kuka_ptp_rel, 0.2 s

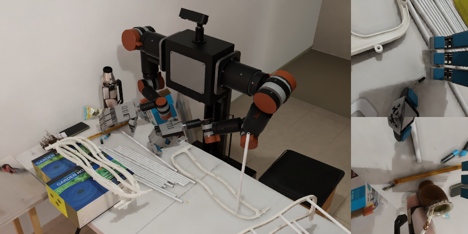R joints 99 -101 14 71 -66 -113 -114, 256 -343 55, -43 -34 -84, -41 90 -15, 139, tips -101 -35 149, -162 -198 129, -133 -217 126, -104 -234 124. L joints -74 -110 -31 52 -39 40 -114, 198 -75 26, 8 12 -99, 99 -10 7, 42, tips -102 63 137, -101 119 137, -74 134 135, -45 145 129. Camera 1417 1106 1380, -62 -55 -56, -67 75 0

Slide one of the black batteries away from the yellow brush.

R: PTP_REL {A1 -0.40, A2 0.09, A3 -0.08, A4 -2.84, A5 0.81, A6 1.12, A7 2.95}
R: GRIP(142.0)
L: PTP_REL {A1 -0.96, A2 0.08, A3 0.02, A4 -1.31, A5 0.36, A6 0.29, A7 -1.50}
L: GRIP(43.8)
